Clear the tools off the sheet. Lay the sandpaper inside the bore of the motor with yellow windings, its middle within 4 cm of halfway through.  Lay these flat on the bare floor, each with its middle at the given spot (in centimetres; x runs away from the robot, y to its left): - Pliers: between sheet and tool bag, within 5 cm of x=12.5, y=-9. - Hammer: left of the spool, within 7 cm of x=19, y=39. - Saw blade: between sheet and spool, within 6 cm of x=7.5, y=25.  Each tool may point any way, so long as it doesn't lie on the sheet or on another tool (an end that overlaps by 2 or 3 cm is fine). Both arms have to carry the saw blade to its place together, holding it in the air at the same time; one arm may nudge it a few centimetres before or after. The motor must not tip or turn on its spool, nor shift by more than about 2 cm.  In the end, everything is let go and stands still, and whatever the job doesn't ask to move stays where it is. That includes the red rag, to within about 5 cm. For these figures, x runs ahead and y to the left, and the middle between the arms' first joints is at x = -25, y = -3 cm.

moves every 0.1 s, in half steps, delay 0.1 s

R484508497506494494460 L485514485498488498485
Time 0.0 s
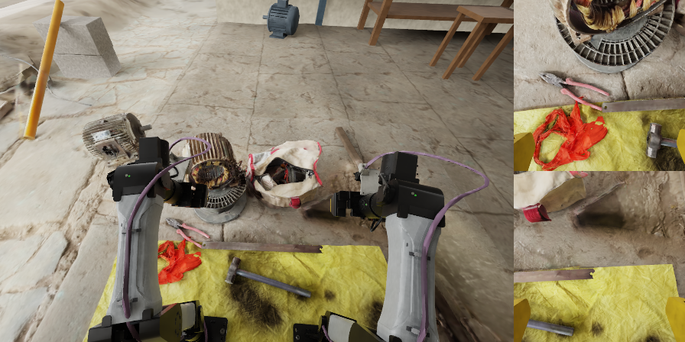C548 R569631333502588548600501493095 L449632342505588548600499491094

R470514494513486487460 L470528472494478494485
R453520489521480479461 L453544455489466493493
R447510491528476474480 L446544447491458491500
R464500498526482476490 L461532456495466492500
R468500506528484476500 L461534458495466492500
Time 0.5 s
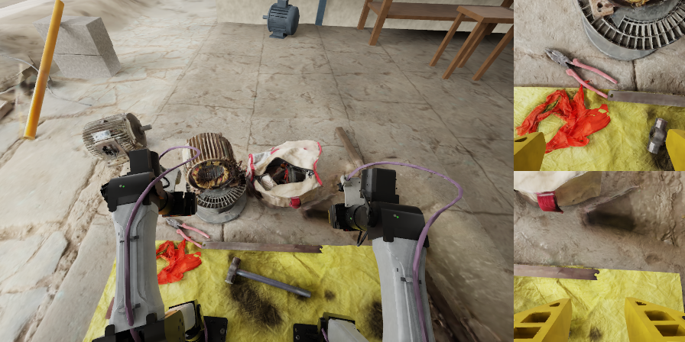C548 R559637329503583556599492507036 L441640335500591542599495510080

R466506508528484474500 L457536459493464490500
R468508504524484476500 L461534462493468490500
R468502502528484476500 L463536458493466490500
R468500506530484476500 L463540456493464490500
R470502504527486478500 L467534460495468490500
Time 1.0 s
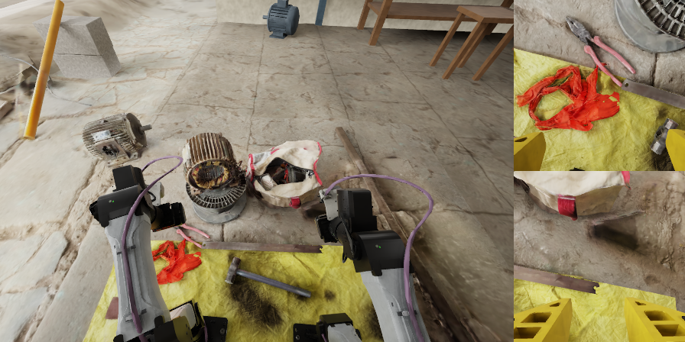C548 R552640329505576565596479518036 L433647329496593537595492530080

R470500504529486478500 L465536458493468490500
R466502506530486476500 L461540456493466490500
R470500504527488478500 L469536462493470490500
R468500504529488478500 L469538460493468490500
R468498504532488476500 L463538458495466490500
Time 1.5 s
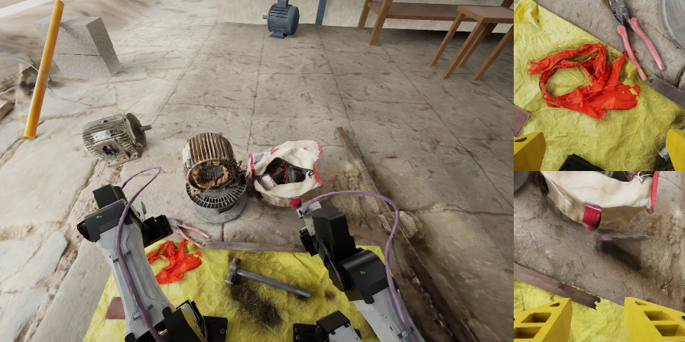C548 R542645327503565576588462529036 L424656320492595529584491553080

R472500504529490480500 L467536460495468490500
R470498504531490480500 L467538458493466490500
R468496504533490480500 L465542458493466488500
R468496502529490482500 L470538464493470490500
R468496502529488480500 L465544460491468489500
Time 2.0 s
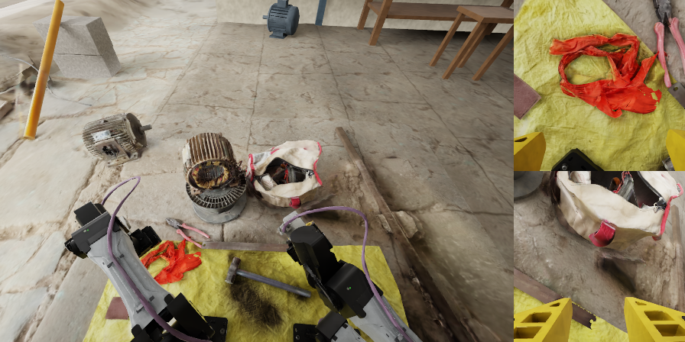C548 R532650325499554584575445536036 L414664311491597523568489572080

R466494504533488480500 L461546458491466489500
R468496502529488484500 L467542460491470489500
R466496500529488484500 L465546456489466489500
R462492501533486484500 L461546456489464491500
R466492500529488486500 L467542460489468491500
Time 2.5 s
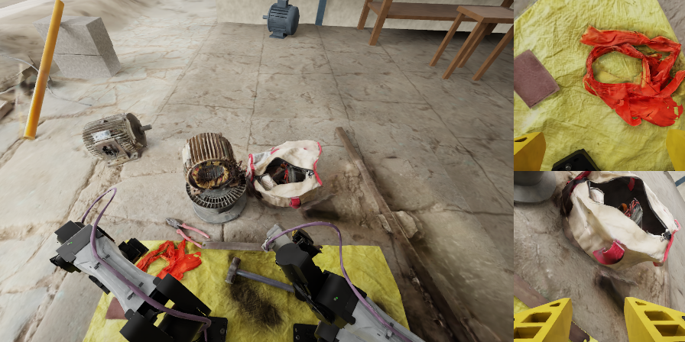C548 R524654324494543590562431537036 L406671304493598517552489585080

R462494499529486484500 L465546456489466491500
R458492499533486484500 L463546452489464489500
R462492499529488486500 L469542456489466489500
R462494499529486486500 L467546456487466489500
R458492499529486486500 L465550454487464489500
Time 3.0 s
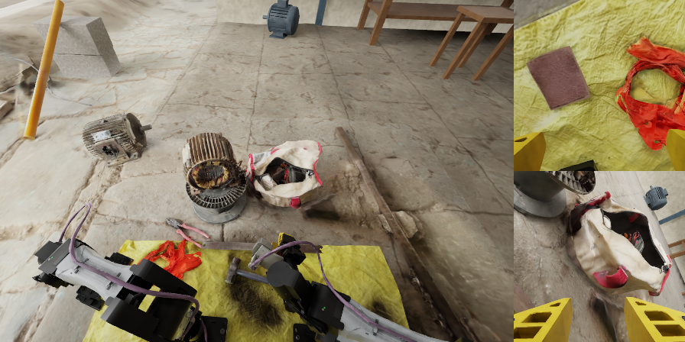C548 R515657322486531594547419534036 L397680296494599510532493594080

R460494499527486488500 L471548456489466489500
R458494497525486486500 L473558458489468491500
R460488499525486488500 L478566463489470493500
R456490495527484490500 L475576462489470491500
R470486496522488495500 L484558471491478493500
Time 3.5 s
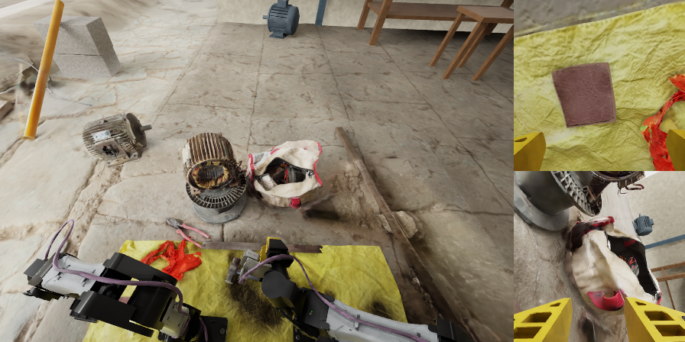C548 R507662321478522595531409528036 L390691289498600504512497599080

R462490495526484492500 L489560479494484494500
R449492491529480488500 L495566484496488498500
R433500486533472484500 L501556488496490496500
R431502487533470482500 L505536490496492496500
R447482489528476494500 L502510494
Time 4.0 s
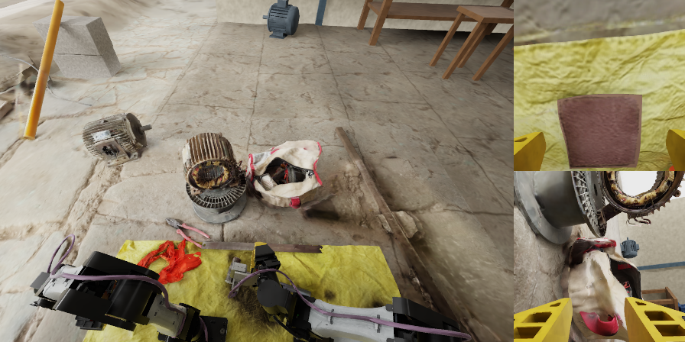C548 R499669319470517594512403521036 L388702287500600502506498600080

R453464489526478502500 L506504494
R455464489524480504500 L511504491498496494500
R459482487522480499500 L513504491498496494500
R465490488518482497500 L516504493498498494500
R473484490514486501500 L516504493498498494500
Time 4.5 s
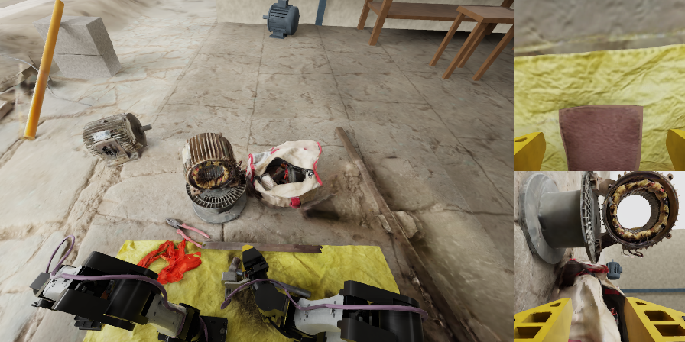C548 R490670318458509590500400510036 L387702287498600502504498600080

R477480489512488503500 L512502495498500494500
R477484489512488501500 L508500497
R477490489512488499500 L504500498
R475494492510488499500
R477492489510488499500
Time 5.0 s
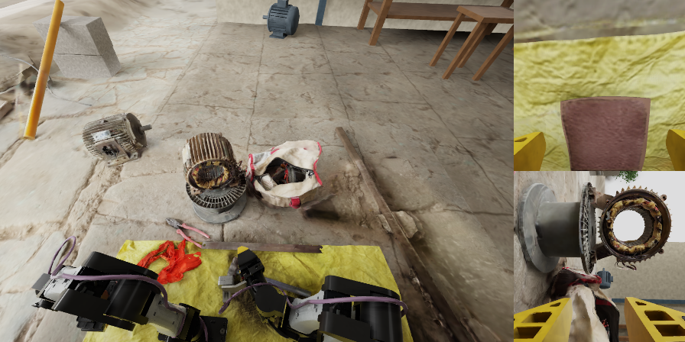C548 R487671317454505589496400504036 L388703286501600501504499600080

R481488491508492501500
R487486493506494506500
R490486495504496506500
R492486495502496506500
R492488495502496506500 L496498500
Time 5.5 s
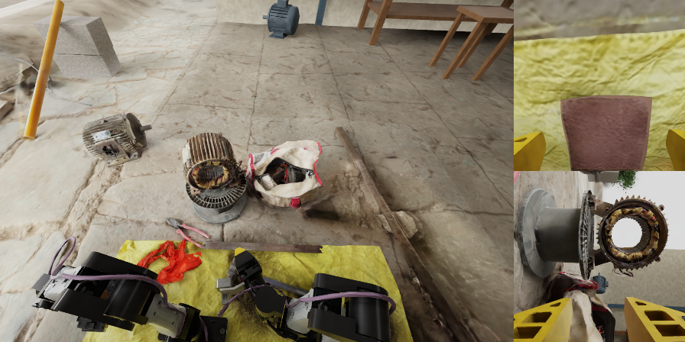C548 R486671317452504588494400501036 L389703286501600500504500600080

R492488495502496506500 L496498502
R494490496502496506500 L496498502
R496492498 L496498502
R498498500 L496498502
L496498502
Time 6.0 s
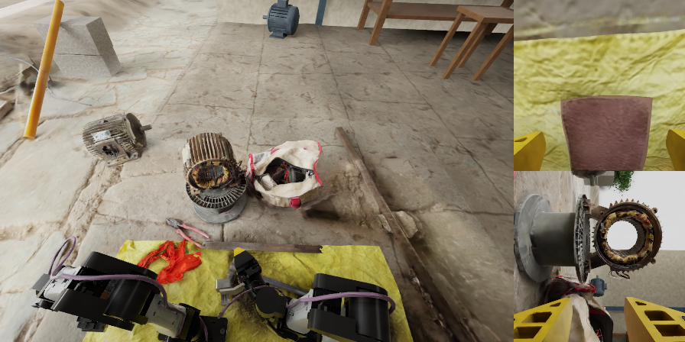C548 R485669316450501587497400500036 L388703286501600500504500600080

L498498500
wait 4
L500502500
hold
hold
hold
L500516500
L500518500
L500520500
L504520500
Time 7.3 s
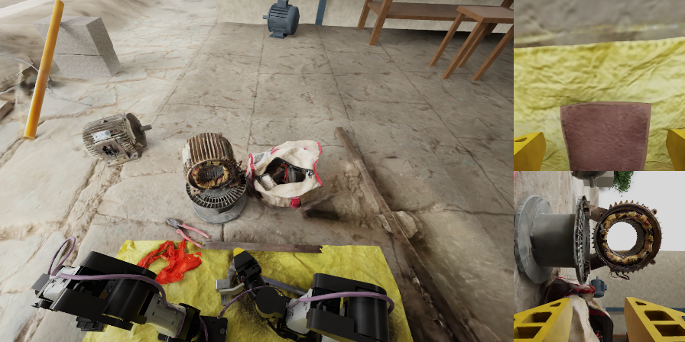C548 R485669316450501586497400500036 L387704286500600501504499600080

L506520500
L506520500
L506520500
L506520500
L506520500
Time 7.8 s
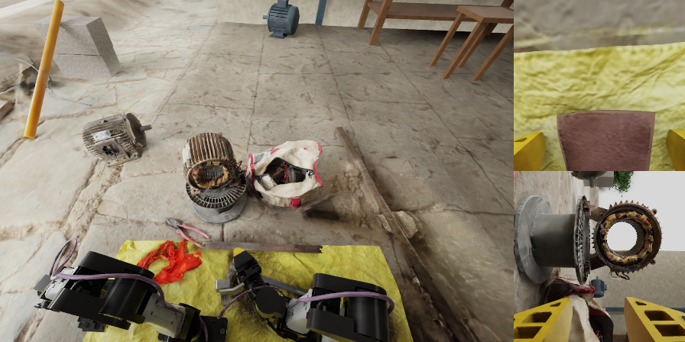C548 R485669316450501586497400500036 L387706286500600501504499600080

L506520500
L506520500500500500490
L506520500498500498490
L508520499500500498494
L510518499
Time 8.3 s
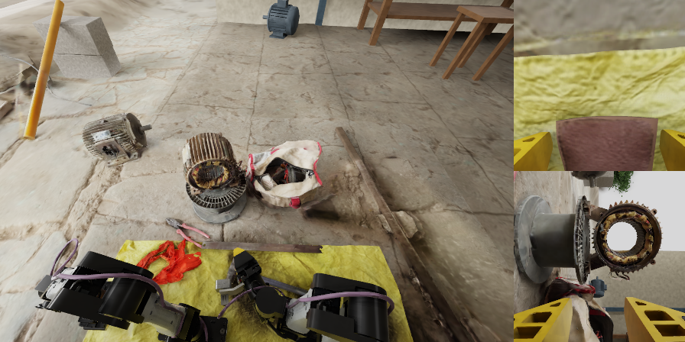C548 R485669316450501586497400500036 L387706286500600500504500600071

L510518499
L510518499
L510522499498500498492
L510522499498500498492
L510522499
L512522497
L512522497
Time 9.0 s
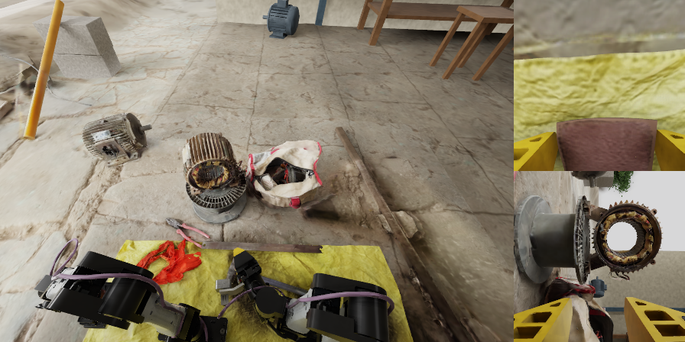C548 R485669316450501586497400500036 L387706286499600500504500600063

L512522497
L512530495498498496489
L512532495498498496489
L514532495498498494493
L516532497498498494494
L518532497498498494494
L518532497498498494504
L518532495498498494500
L518532495498498494500
L518532495498498494500
L500500500500500500500
hold
L500500500
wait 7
L504470506
L513440509
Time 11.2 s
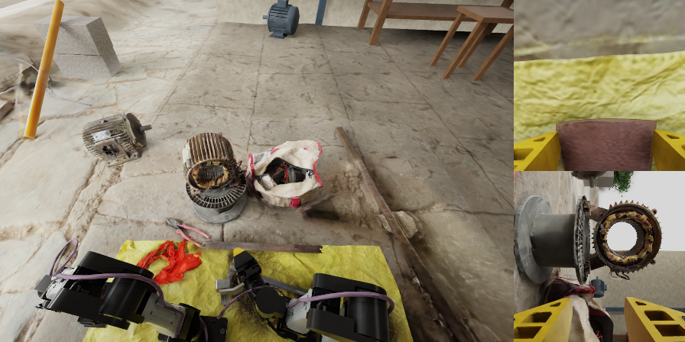C548 R485669316450501586497400500036 L386706286499600501504499600059

L536406522500508502500
L556382534500514502500
L577402541500518496500
L589430536497518490500
L592454532495518488500
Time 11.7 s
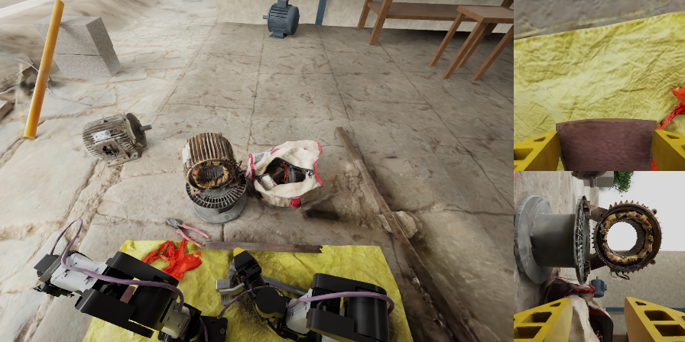C548 R485669316450501586497400500036 L393689294493600502515499599059

L594466532495520488500
L592470534495522492500
L594476532495522492500
L594482530495522492500
L594482528493520492500
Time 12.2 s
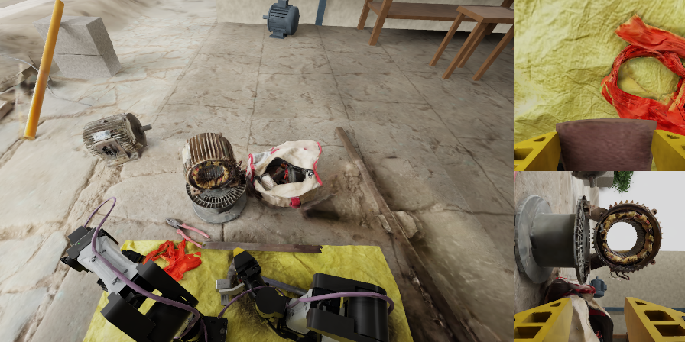C548 R485669316450501586497400500036 L409682304495600503534499594059

L590482528493520492500
L590482528493518492500
L586480526494518494500
L582476529496518496500
L578472531498518498500
